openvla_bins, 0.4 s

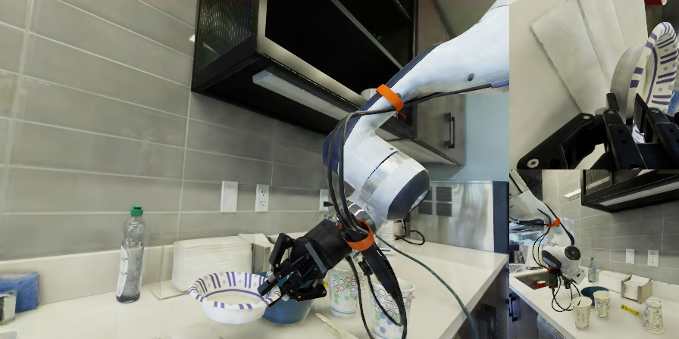R 25 215 427, -80 56 -23, -56 -83 -7, 15. Camera 289, 7 -99 8

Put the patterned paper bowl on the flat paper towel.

108 155 111 128 125 126 45
